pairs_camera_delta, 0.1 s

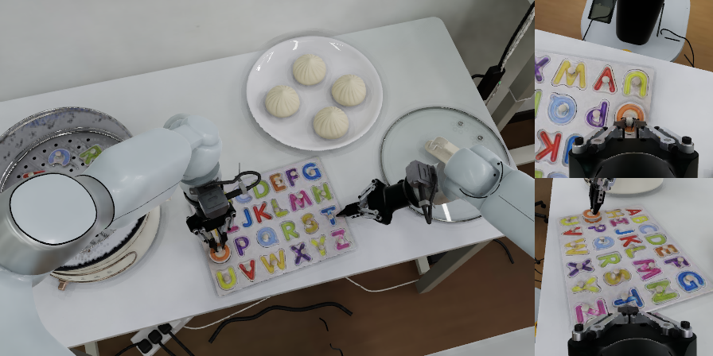R 153 79 1127, -72 30 63, -2 -91 41, 0. L -99 140 1084, 7 64 76, -88 40 -26, 8. Camera 1071, 0 -42 -91

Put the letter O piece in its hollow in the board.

R: position x=+1 y=+3 z=+2 rotation rx=-0.2 ry=+0.4 rz=-0.1 | L: position x=+1 y=+1 z=+1 rotation rx=+0.0 ry=+0.0 rz=-0.3 grip=-8
